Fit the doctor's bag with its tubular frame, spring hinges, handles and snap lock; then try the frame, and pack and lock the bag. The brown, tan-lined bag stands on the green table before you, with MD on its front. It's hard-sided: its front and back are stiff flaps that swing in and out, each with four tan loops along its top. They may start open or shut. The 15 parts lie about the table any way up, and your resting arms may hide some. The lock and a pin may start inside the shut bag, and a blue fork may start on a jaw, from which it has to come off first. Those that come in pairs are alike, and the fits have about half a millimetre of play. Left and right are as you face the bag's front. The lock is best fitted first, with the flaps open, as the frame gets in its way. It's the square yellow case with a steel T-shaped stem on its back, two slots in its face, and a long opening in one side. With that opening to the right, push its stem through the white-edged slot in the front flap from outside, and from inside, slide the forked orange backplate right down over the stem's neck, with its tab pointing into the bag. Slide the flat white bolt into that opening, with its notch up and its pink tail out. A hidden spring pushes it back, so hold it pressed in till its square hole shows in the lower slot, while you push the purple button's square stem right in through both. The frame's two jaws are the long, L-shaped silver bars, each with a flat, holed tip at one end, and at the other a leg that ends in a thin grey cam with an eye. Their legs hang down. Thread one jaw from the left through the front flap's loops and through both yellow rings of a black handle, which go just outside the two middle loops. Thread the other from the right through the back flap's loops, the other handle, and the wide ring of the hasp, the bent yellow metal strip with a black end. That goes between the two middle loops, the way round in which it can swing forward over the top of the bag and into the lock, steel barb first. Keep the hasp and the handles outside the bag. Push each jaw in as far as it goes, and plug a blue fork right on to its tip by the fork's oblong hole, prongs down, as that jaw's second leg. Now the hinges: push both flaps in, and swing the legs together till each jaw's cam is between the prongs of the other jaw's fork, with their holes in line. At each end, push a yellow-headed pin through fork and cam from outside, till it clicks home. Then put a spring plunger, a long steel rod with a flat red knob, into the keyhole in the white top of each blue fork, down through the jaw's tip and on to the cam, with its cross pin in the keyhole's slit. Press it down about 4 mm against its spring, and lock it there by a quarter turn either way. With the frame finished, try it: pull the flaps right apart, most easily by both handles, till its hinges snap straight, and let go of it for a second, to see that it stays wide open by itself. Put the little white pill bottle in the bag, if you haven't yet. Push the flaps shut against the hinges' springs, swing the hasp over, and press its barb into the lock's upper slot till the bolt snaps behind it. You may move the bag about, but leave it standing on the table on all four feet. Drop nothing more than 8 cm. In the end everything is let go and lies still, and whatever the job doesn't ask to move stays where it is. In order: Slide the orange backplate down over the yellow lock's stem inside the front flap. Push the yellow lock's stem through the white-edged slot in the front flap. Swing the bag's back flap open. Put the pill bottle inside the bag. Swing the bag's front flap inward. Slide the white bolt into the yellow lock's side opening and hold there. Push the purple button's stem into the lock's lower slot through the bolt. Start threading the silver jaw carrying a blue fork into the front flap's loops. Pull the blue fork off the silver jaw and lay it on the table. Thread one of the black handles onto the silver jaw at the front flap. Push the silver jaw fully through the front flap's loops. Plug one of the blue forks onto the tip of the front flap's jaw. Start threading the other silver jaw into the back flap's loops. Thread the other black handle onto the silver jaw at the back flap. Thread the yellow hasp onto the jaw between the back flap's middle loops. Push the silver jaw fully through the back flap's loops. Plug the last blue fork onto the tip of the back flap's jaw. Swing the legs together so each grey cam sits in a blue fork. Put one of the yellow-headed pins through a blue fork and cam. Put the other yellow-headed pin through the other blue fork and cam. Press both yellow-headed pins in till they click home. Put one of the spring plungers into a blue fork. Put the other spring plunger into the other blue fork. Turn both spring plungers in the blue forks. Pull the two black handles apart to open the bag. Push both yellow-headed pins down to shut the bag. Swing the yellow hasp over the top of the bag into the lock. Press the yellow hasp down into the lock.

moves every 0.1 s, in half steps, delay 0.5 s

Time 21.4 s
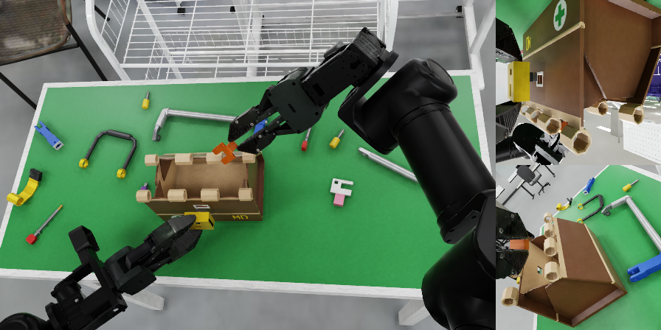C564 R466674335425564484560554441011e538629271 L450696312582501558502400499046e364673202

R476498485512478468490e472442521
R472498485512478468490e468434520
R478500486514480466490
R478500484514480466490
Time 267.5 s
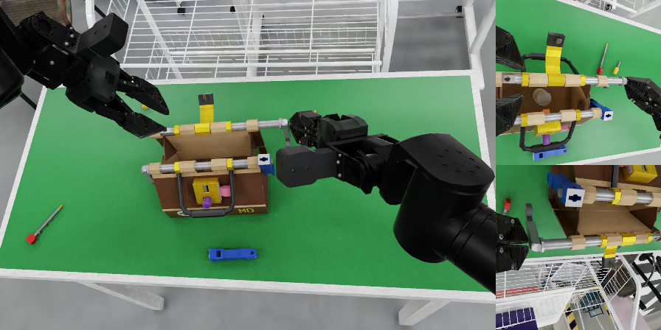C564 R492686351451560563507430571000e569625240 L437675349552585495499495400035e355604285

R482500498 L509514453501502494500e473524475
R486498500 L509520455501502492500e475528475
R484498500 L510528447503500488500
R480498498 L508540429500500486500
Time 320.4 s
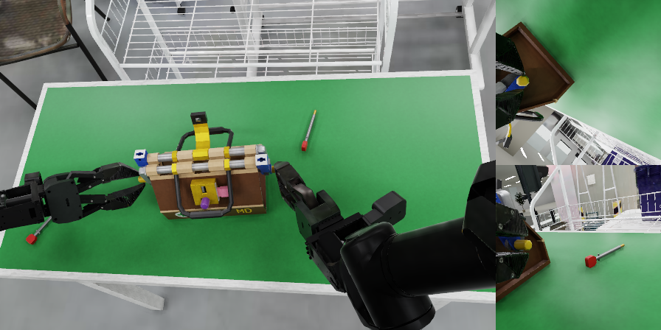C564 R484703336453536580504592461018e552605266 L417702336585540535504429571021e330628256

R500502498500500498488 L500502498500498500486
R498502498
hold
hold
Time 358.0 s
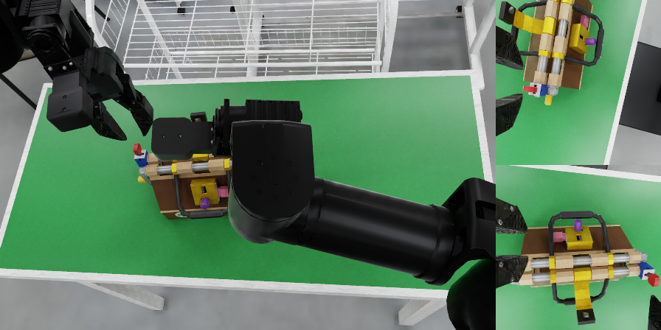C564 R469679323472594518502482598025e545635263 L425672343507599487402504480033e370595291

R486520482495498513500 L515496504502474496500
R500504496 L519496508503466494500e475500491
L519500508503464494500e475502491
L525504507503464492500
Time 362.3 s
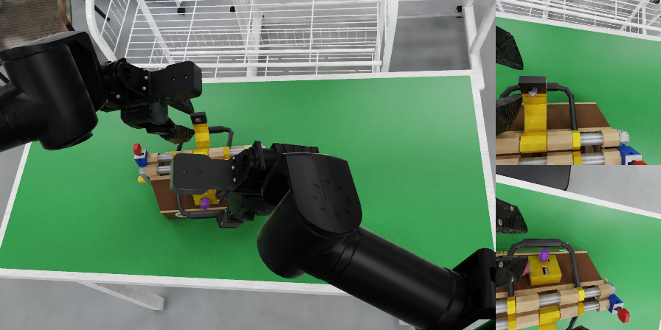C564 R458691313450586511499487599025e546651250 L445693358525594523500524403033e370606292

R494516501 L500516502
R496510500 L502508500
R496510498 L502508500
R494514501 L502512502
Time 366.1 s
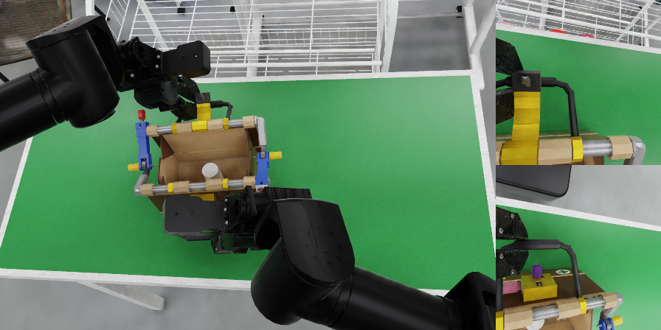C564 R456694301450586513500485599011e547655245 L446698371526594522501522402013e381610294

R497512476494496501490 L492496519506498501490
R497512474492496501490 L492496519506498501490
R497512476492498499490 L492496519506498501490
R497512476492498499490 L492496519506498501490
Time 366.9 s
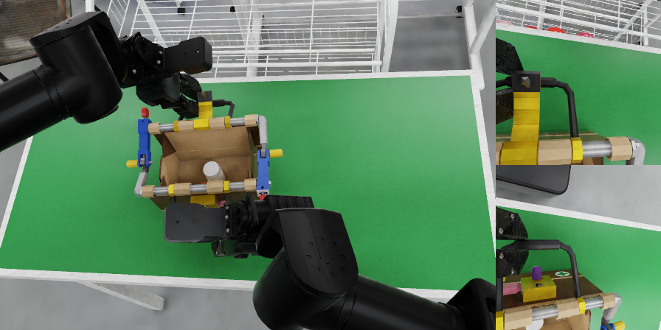C564 R456694301450585515500482598010e548655243 L447698372527594520501520402013e382611294

R496520484504496500490 L491504509494498501490
R495526491514498500490 L492510503486500502490
R495526493516498500490 L492510499484500502490
R497518488506496499491 L490506503492498501490
R495518489504496500491 L492506503492498501490
R495520493508498499491 L492508499488498501490
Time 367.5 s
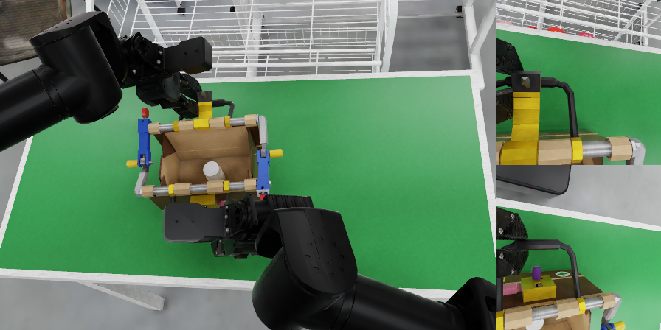C564 R456694302450585517500480598010e548655242 L447698371527595517501518402013e384611294

R495520494510498501491 L492508497488498501490
R495518494510498501491 L494508497488500501490
R495516494508498499491 L494508497488500501490
R495512491 L494506501494498503490
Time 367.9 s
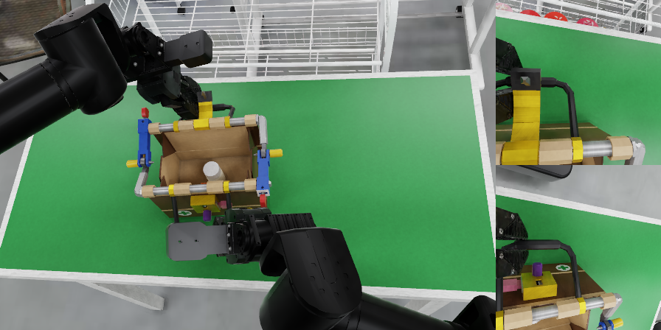C564 R456697303450583526500470595010e550657237 L447700370527596508501508400013e389612295

R495510489 L492502503
R496508486 L493500505
R496508486 L494500505
R494508487 L494502505
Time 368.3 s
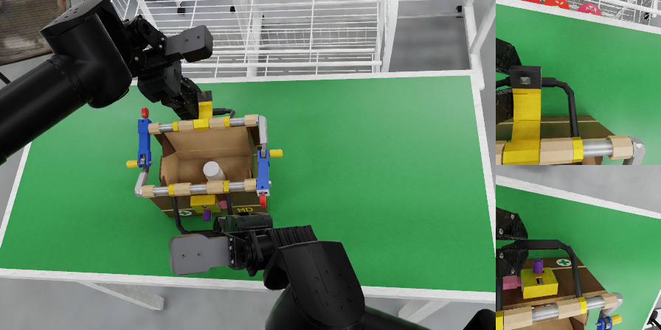C564 R456699305450580534500460592010e551657234 L446702368527596498501498400013e395614295

R495508489 L494502505
R495508489 L494500505
R494508487 L493500505
R497506492498498500514 L496500502500500500514
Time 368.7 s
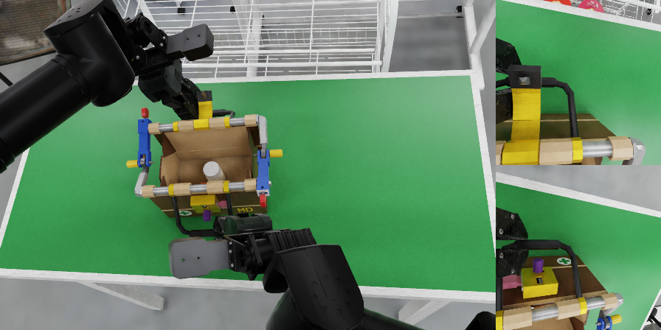C564 R456699305451580535500460592010e551657234 L446702368527596498501497400013e397615294

R498502496500500500514 L500500502500500500514
R498502496500500500512 L500500502500500500512
R498498498500500500506 L506500497500500500505
R496498500 L504498498
R496498500 L504498500
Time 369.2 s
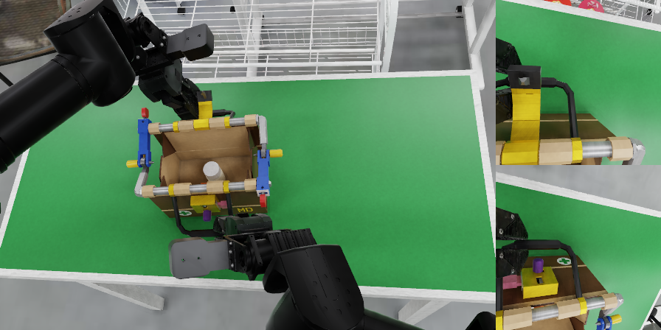C564 R456699305450580535500460591011e552657234 L446702368527596498501497400013e397615294

L504496502
L504496500
L506498499
L504496500
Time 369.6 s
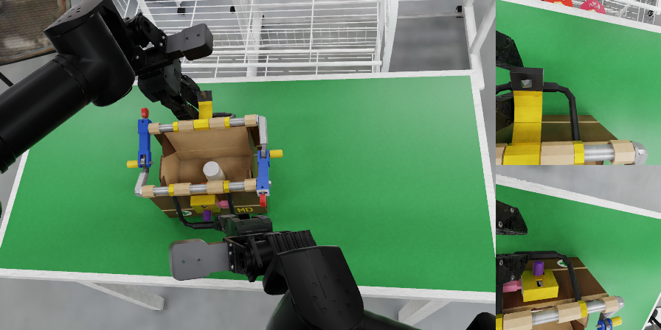C564 R456700304451580534500460592022e552657234 L446702368527596498503497400025e397615294

L504496500
L504498500
L502496502
L504496502
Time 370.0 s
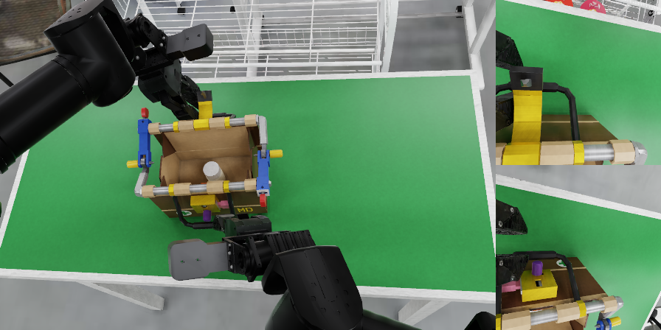C564 R456700304451580534500460592023e551658234 L446702368527596498503497400025e397615294

L504496500
L504498500
L504496500
L504496502
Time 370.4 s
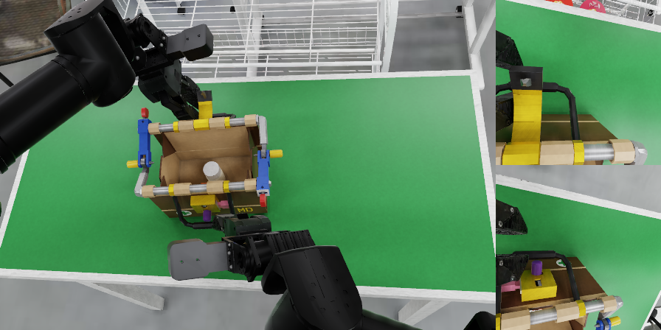C564 R456699304451580534500460592023e551658234 L446702368527596498503497400025e397615294

L504496502
L504496502
L504498500
L504498500
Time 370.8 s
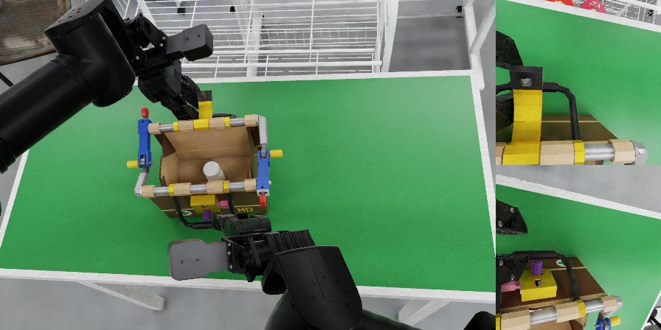C564 R455699304451580534500460592023e551658234 L446702368527596498503497400025e397615294

L504496500
L504496500
L504498500
L504496500
L504496500
R511468493 L498464500
R523438487 L492430503
R536420512496500500512 L478408499502502500510
R542424531490500501512 L468410488502504500510
R553428562488504501510 L451416475502504500508
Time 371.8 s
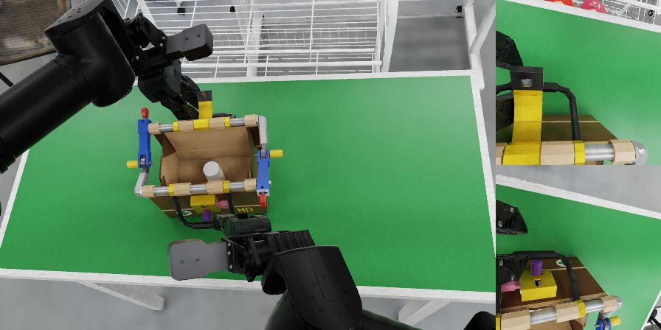C564 R455699304451580534500460592023e552657234 L446702368527596498503497400025e395613295

R557436572482504500505 L446422466
R555450574484502500500 L447448456504504500500
R550462569486502502500 L458470446e412484474
R542474554486502502500 L465484444e429496476
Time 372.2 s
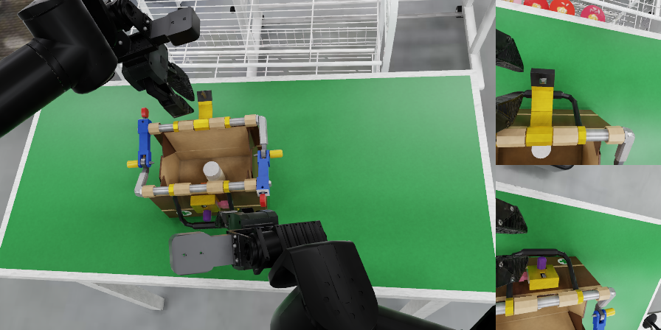C564 R461687304450582529498466594031e554652238 L440688367526596498503497400032e386606294

R543484555486502500500 L473492443
R543496555484502500500 L473500441
R542504552484502500500 L475504444
R526504531490502501500 L488500465
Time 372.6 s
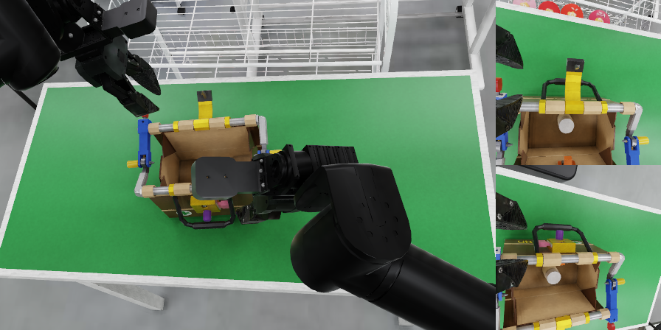C564 R471678316450585518499479598035e555645246 L429677359526597500502499400035e369598291

R521504526492502501500 L491500471502504500500
R519506524492500501500 L489500471
R519506526492500501500 L487502471
R514506518494500501500 L491500477
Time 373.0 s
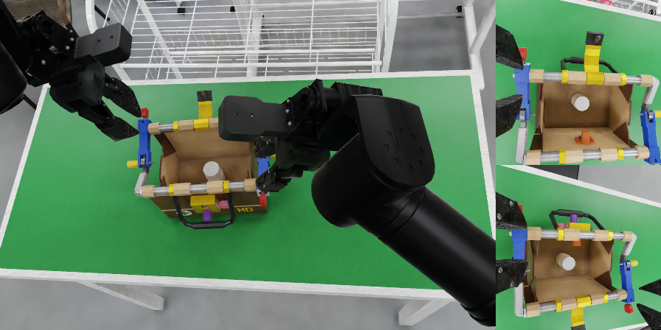C564 R480676326450586509499489599035e554641252 L422677348527596499502499400035e356598286

R512504517496500500500 L492500481
R512504513496500500500e501482510 L494500485
R509504511496500500500e503480510 L494500487
R514502513496500498500 L496500486
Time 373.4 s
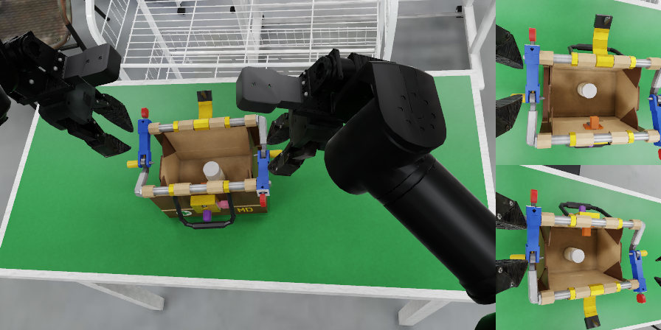C564 R484677331450586504500495600035e552639255 L419678342527596500500500400035e351598282

R511502511 L494500487
R507502509496500500500 L497500488
R502502504 L499500494
hold
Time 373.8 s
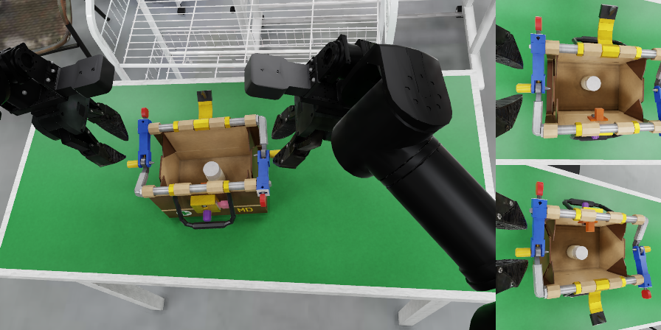C564 R485678334450586502500498600035e551637257 L418678339527596500500500400035e347598280

hold
hold
R494518501 L502516500502502502500
R492532501 L504530502
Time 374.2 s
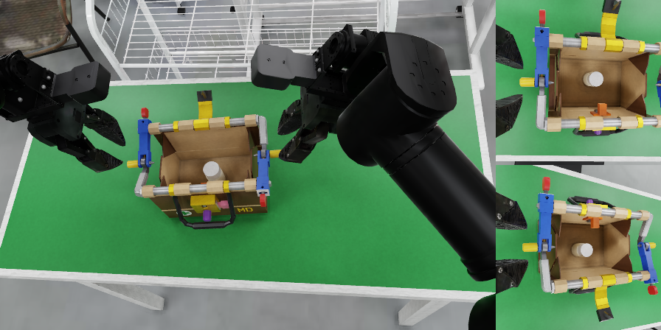C564 R487678336450587500500500600035e551635258 L417679337527596500500500400035e346598279

R494530499 L506532497
R496524500 L504526500
R494522503500500502500 L504522500
R494522501 L502522500
R496518500 L502518500
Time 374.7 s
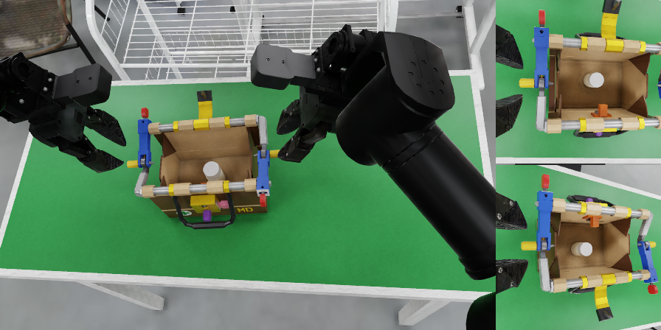C564 R486681336450586500500500600035e550636258 L417681337526597501500501400035e346599279

R496516500 L502518502
R498512500 L502512500
R498510500 L502512500502502500500
R498512502e502496500 L502512502
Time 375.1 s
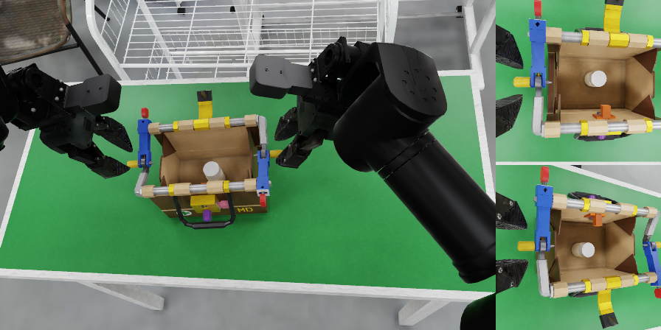C564 R485685336449586499500501600035e549638258 L418686337526597501500501400035e347601280

R498514500 L502512498
R502506500 L502508498
hold
R502500502500500500465 L502502500500500500465
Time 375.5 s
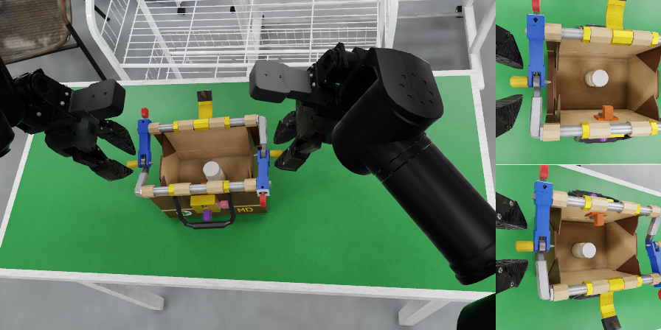C564 R484687336449586499500501600035e549639258 L418688337526597501499502400035e347602280

R502500502500500500465 L502502500500500500465
R502500502500500502473 L502502500500500500474
R500500500500500502488 L502500500500500500488
R500500500500500500488 L502500500500500500488
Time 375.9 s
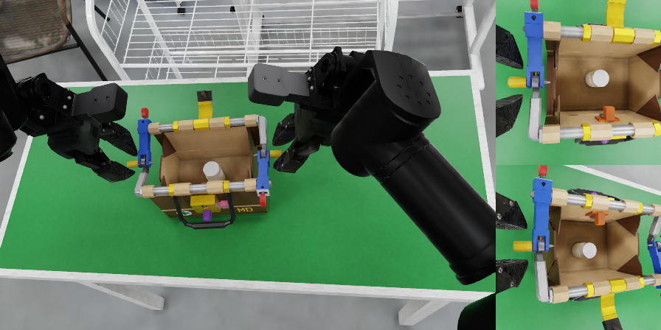C564 R484689336449586499500501600035e549638258 L418690337526597501499502400035e347603280

R500500500500500500488 L502500500500500500488
hold
hold
hold
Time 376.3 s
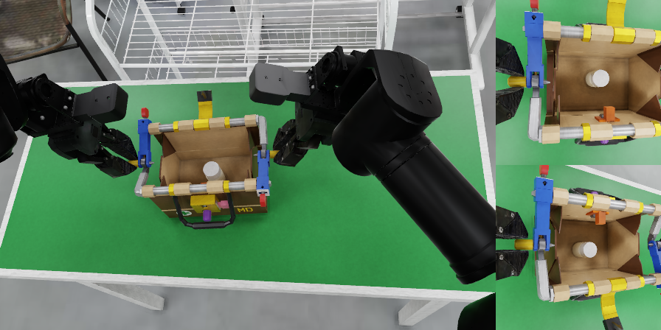C564 R484689336449586499500501600013e549638258 L418690337526597502499502400013e347603280

hold
R500512500 L502512500
R500526498 L502526500
R498534498 L502534498
R498536496 L502536496
R498538496 L500538496
R498536498 L500536498
R500534496 L500534496
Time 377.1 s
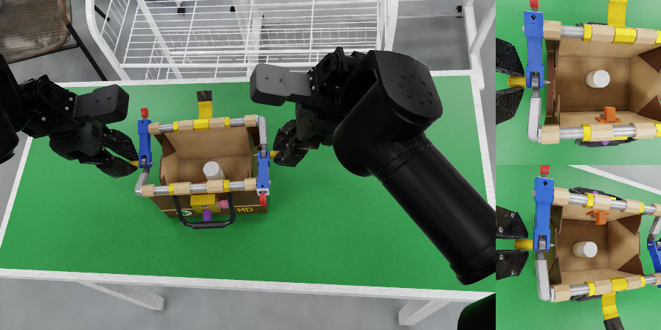C564 R484691337449586500500500600013e549639258 L418692338526597502500502400013e347604281

R500528496 L500530496
R500524496 L500526496
R500516498 L500516498
R500514498 L500514498
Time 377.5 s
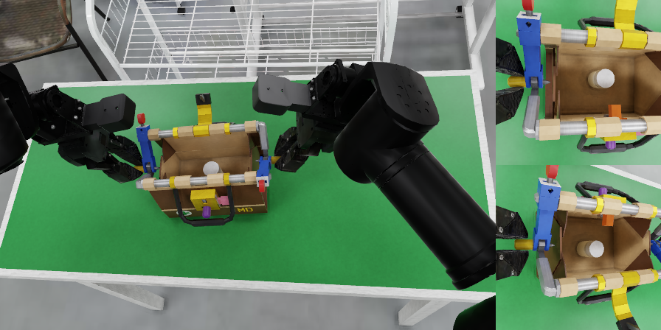C564 R484697337449586500500500600013e548641257 L418698337526597502499502400013e348607281

R500516498 L500516498
R500516498 L500518496
R500516498 L500518496
R500514500 L498516498
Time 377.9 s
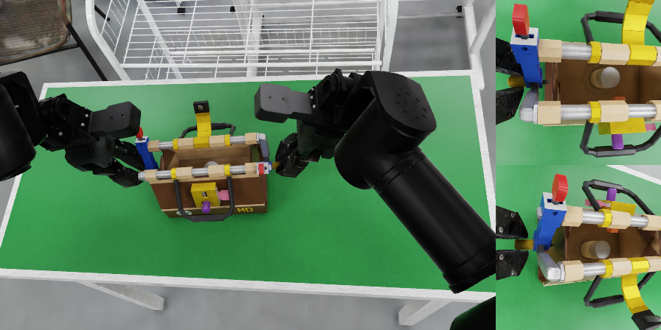C564 R484701336448586499500501600013e547643257 L418702337526597502500502400013e348609281

R500510498 L498512498
R500506500 L500506498
R500504498 L500506498
R500504498 L500506498
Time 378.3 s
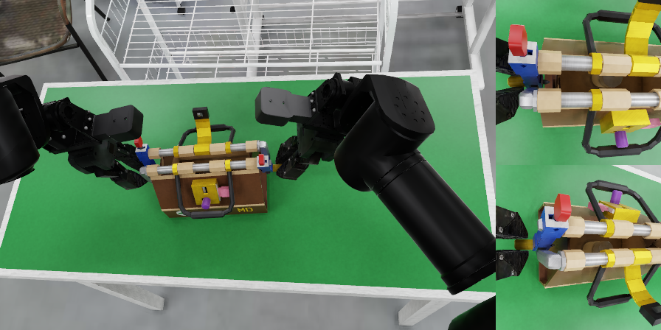C564 R484704336449586499500501600013e547644256 L418705337526597502500502400013e349610281

R500504498 L500506498
R500504498 L500506496
R500504498 L500506496
R500504498 L500506496
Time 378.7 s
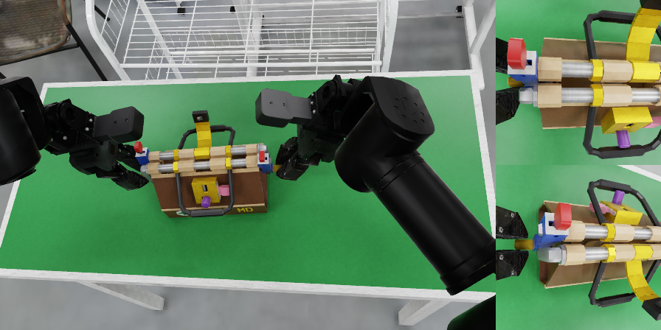C564 R484705336448586499500500600013e546644256 L418705337526597502500502400013e349610281

R500504498 L500506498
R500504498 L500506498
R500504498500500500514 L500504498500502500514
R500502498500500500512 L500502500500502500512
R500502498500500500510 L500502500500500500510
R500496504
R502496504
R502496504
R502496504
R502496504
R502496504
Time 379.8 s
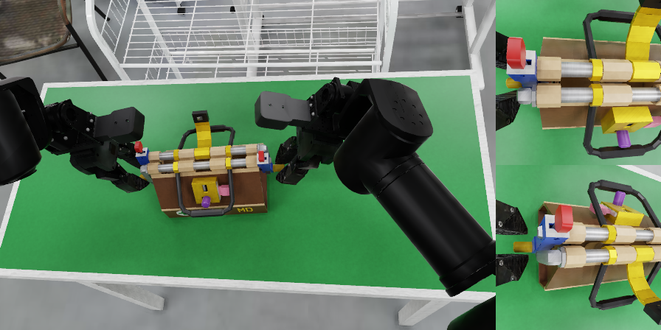C564 R483705336448586499500501600023e546644256 L418705337526596502499502400023e349610281

R502496504
R502496504
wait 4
R522490499 L472486501500502500500
R544480499 L446472502500504502500
R544478501 L446470506
R538466500 L478470504504514504518
R542454495 L497466506509526507518
R536456500 L503472508507522505514
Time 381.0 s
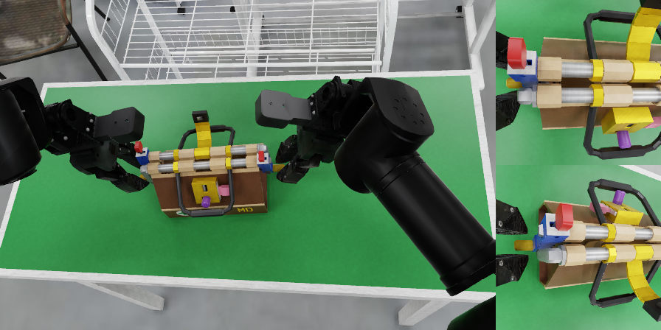C564 R485705336449586499499501600023e548643256 L417705337526596501498502400024e348609281

R530454499 L505474507507522507506
R532446496 L505470507509526509500
R532448500 L509470505507522507500
R532448498 L507472507507522507500
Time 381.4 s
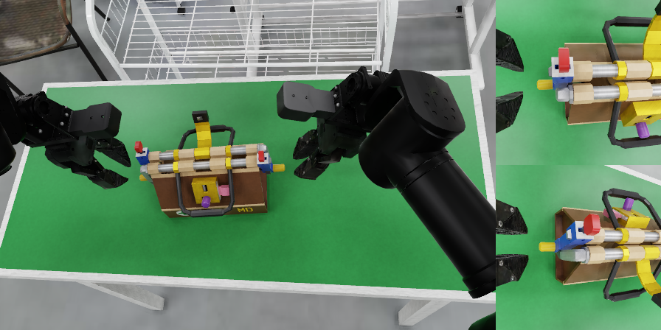C564 R495698336449586499500501600023e552640254 L410698339523597502489505401036e344606278

R536446494 L509468509507526507500
R532448500 L509470507507522507500
R514474500 L511468509509526509500
R500494498 L517464508509532511500e509490507
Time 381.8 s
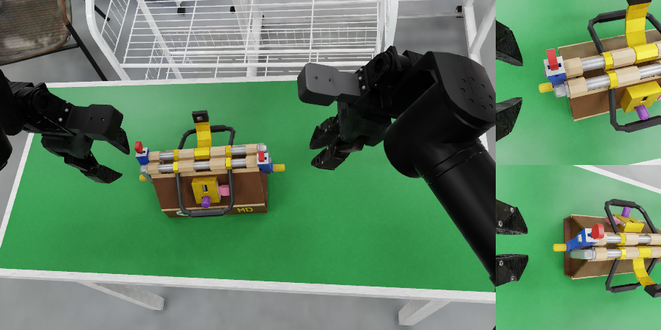C564 R501689336449586500500500600023e556636253 L411693340519598504475509403042e345603278

R498502496 L523460511509534511500e513488509
R498502496e506486499 L529462511509534509500
Re508484499 L530464513511534511500
L532466512511534511500
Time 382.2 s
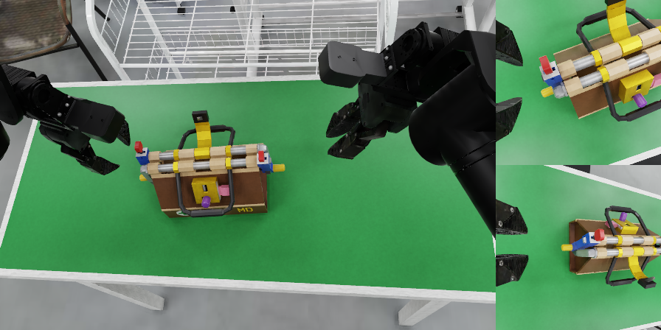C564 R508679335449586500500500600023e559632252 L413687342514599507457512411042e346599280

R498502498 L537472510511536511500
L540474512512534513500
L543480509510534513500
R498504496 L548482511509534511500
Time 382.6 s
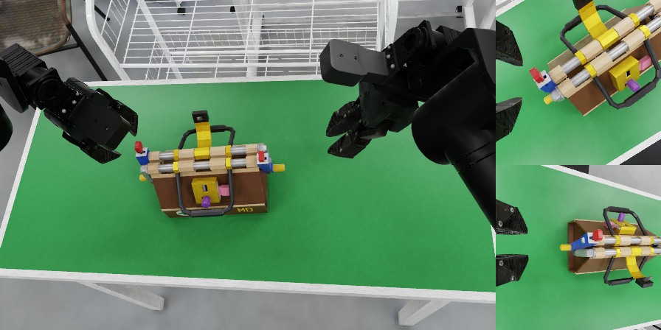C564 R508679335448586500500500600023e560631252 L418679344508599511435514425042e350596282

R498504496 L548486511511534511500
L548488511512534513500
Re504488502 L548492511512534513500
Re506486501 L546494513511532511500e540504516
